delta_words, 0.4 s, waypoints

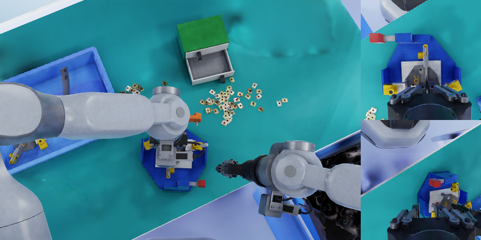R 106 1115 206, -41 89 19, -91 -42 2, 29. L -29 1185 274, 0 100 0, -100 0 4, 4. Camera 1254, 0 96 29, 100 0 0

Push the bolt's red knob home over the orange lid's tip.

R left 6 down 4 away 4 tipnear 1 cw 2 tipright 5 open 1 L right 2 down 1 near 1 tipaway 0 close 4
